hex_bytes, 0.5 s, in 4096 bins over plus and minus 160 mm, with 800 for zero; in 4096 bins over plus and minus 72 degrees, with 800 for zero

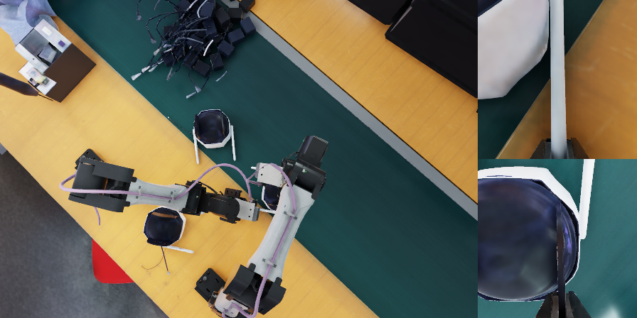R 123 845 41, -1 100 2, 17 -2 99, 3. L 11 960 -44, 68 72 -12, -18 1 -98, 7. Camera 983, -2 99 12, 100 2 0

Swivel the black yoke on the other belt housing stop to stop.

82A7FA80E80B7FD7CDBFC800800800800800800F41
